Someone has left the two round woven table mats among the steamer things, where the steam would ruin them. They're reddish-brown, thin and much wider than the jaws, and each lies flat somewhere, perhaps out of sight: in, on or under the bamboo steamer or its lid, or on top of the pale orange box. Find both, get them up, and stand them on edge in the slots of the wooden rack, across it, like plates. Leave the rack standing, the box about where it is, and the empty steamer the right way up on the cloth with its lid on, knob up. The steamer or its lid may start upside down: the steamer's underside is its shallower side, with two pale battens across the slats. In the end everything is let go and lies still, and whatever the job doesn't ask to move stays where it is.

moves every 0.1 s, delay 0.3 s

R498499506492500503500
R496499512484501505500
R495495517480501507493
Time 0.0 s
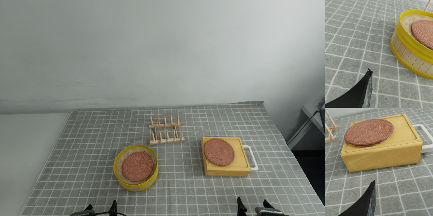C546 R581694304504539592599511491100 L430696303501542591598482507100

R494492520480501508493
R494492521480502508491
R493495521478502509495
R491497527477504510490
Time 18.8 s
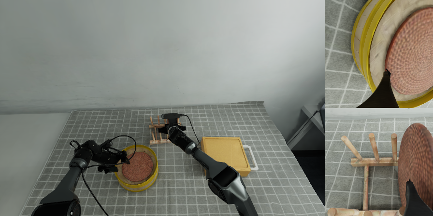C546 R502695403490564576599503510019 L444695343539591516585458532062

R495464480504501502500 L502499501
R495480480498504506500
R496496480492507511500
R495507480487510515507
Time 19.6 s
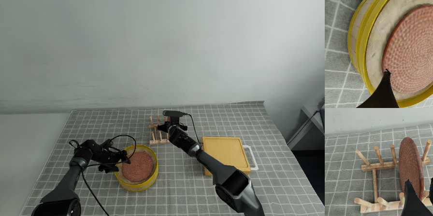C546 R502681395489561579599512504022 L445695343541590515584456532062

R489509478484510517500
R490509479483510517505
R490508479483510517505
R490509479482509516506
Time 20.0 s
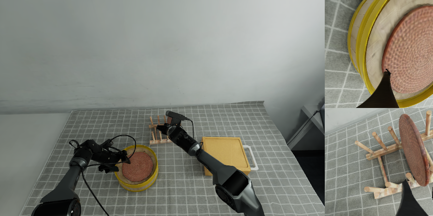C546 R499684389486572568594532486029 L445695343541590515584456532062

R492510479482510516500
R493510480481510515505
R493511480481510515500
R492511480480509514500
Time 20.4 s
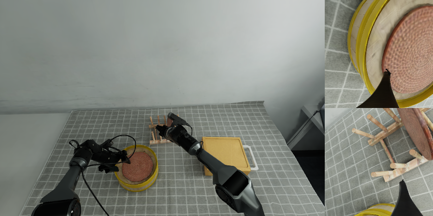C546 R496686383480578559585543471035 L445695343541590515584456532062

R492512480480509514500
R492513480479509514506
R491513479479509514506
R491512479478508513506
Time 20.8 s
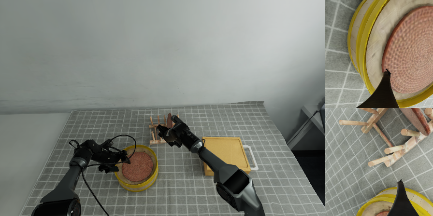C546 R494689378471585545571550451039 L445695343541590515584456532062

R491512479478508513500
R491512479478507512500
R491511479478507512500
R493508483484504508500
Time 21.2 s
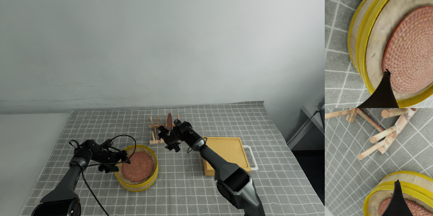C546 R492692373463588531558548434046 L445695343541590515584456532062

R493507484485504508505
R493507485485504507505
R494508485485504507500
R496508487488502505500
